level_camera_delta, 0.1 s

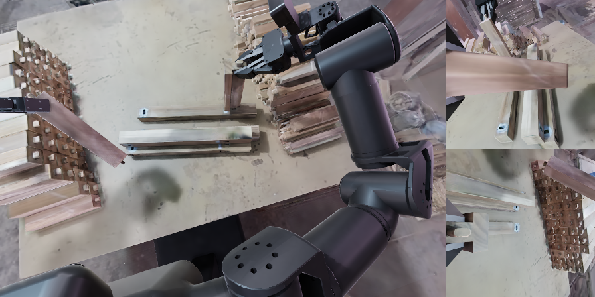R 52 444 336, -80 59 -2, -3 -1 100, 22. L -394 393 197, 75 60 27, -66 71 26, 45. Camera 725, 1 97 25, 100 -1 0

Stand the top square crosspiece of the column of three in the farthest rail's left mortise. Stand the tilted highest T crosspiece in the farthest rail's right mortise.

R500499499500499501478 L509497513505506501455
